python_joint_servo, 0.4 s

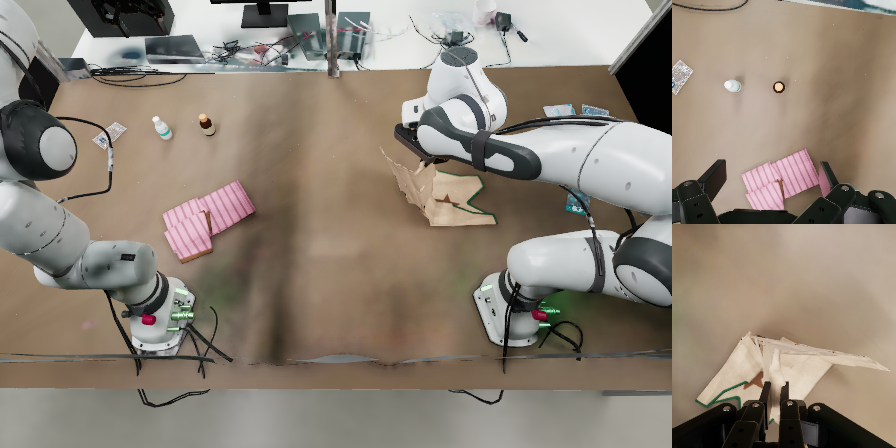R joints 9 -27 30 -142 12 117 -102, 318 -267 279, 2 -3 -100, 75 66 0, 11. L joints 0 2 -6 -83 -1 89 -13, 574 470 500, 6 -3 -100, 11 -99 4, 88. Camera -267 -25 1099, 43 1 -90, -1 -100 -2
right.servo_j([0.150, -0.470, 0.522, -2.481, 0.215, 2.050, -1.786])
right.gripper.move(0.011)
left.servo_j([-0.006, 0.038, -0.097, -1.454, -0.025, 1.554, -0.218])
left.gripper.move(0.088)

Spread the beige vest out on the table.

right.servo_j([0.189, -0.336, 0.585, -2.495, 0.230, 2.195, -1.845])
right.gripper.move(0.000)
